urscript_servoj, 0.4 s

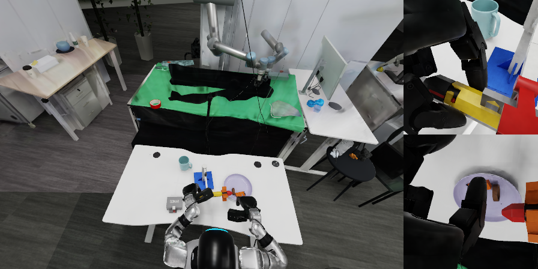R joints -5 -55 17 -39 -42 38 37, 250 -164 153, -7 17 -98, 95 31 -2, 46, tips -11 55 133, -10 112 130, -48 45 62. L joints -27 15 -34 -12 58 70 -35, 322 65 136, 0 -38 -92, -100 -6 3, 27, tips 5 -71 131, 6 -104 130, -40 -46 63. Camera -86 56 1163, 66 2 -75, 5 -100 2
servoj([-0.0794, -0.9533, 0.2964, -0.6766, -0.7246, 0.6625, 0.6544]) # right
rq_move(139) # right
set_thumb([-0.011, 0.055, 0.133]) # right
set_index([-0.010, 0.112, 0.130]) # right
set_middle([-0.048, 0.045, 0.062]) # right
servoj([-0.4794, 0.2548, -0.5900, -0.2116, 1.0068, 1.2142, -0.6145]) # left
rq_move(185) # left
set_thumb([0.005, -0.071, 0.131]) # left
set_index([0.006, -0.104, 0.130]) # left
set_middle([-0.040, -0.046, 0.063]) # left

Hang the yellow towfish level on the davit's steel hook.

rq_move(124) # right
set_thumb([-0.011, 0.056, 0.133]) # right
set_index([-0.010, 0.111, 0.130]) # right
servoj([-0.4900, 0.2420, -0.5464, -0.1485, 0.9628, 1.1561, -0.5749]) # left
rq_move(255) # left
